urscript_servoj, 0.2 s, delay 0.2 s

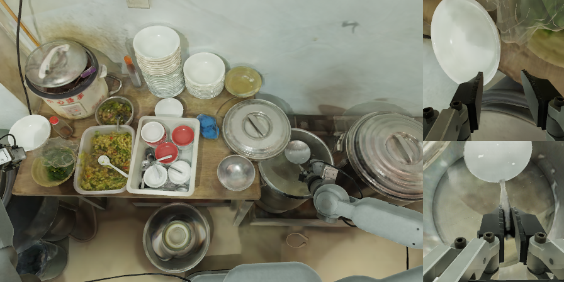R joints -111 -21 57 132 134 1 55, 439 -289 59, 54 -11 -84, -21 -98 -1, 12. L joints 0 -11 18 -51 10 -11 65, 510 792 151, 51 20 -84, -78 -31 -55, 34. Camera 103 88 1095, 42 -1 -91, -3 -100 0
servoj([-1.9343, -0.3739, 1.0017, 2.3041, 2.3440, 0.0106, 0.9668]) # right
rq_move(224) # right
servoj([0.0013, -0.1931, 0.3069, -0.8862, 0.1677, -0.1943, 1.1385]) # left
rq_move(169) # left

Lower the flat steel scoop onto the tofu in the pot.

servoj([-2.1699, -0.5230, 1.0230, 2.2100, 2.3016, 0.1962, 0.8840]) # right
rq_move(255) # right
